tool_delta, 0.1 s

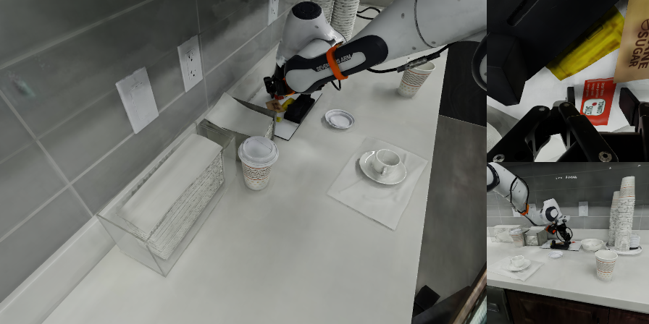R 132 558 832, -6 93 37, -98 2 -21, 48. Camera 576, 0 74 67, 100 -1 0

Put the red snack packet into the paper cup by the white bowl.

R496500507498500501494
